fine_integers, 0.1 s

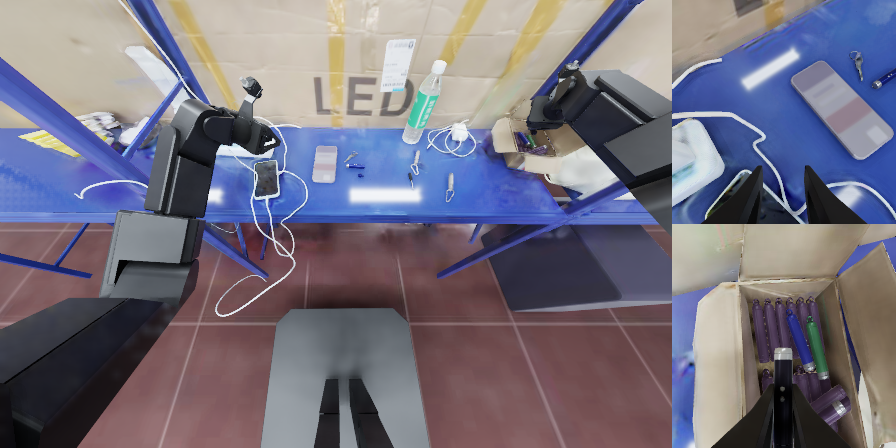R 738 -563 100, 46 -34 -82, -36 -92 18, 12. L 659 194 118, 58 -46 -67, -62 -78 0, 28. Base. Camera 218 29 446, 49 0 -87, -1 -100 0
73800,-56261,10047,27190,-4372,7752,1150,65859,19401,11802,25000,-8698,11107,2782,0,0,0

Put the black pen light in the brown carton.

74102,-57330,9354,27122,-4367,7761,0,65852,19419,11779,25002,-8697,11104,2840,-1,0,1
